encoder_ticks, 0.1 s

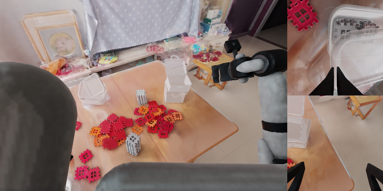R joints -3 23 10 -139 35 89 19, 546 -271 318, 73 -13 -68, 2 -98 21, 89. L joints -33 97 -71 -113 -21 -4 -54, 227 411 117, -27 5 -96, -92 28 28, 4. Torso joints 700. Base. Camera 63 61 681, 69 1 -72, 2 -100 0
2013,2310,2165,469,2450,3063,2269,89,1667,3149,1245,765,1807,2002,1434,4,700,0,0,2048

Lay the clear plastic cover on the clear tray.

2013,2310,2165,469,2450,3063,2269,89,1663,3161,1226,737,1781,2018,1440,0,700,0,0,2048
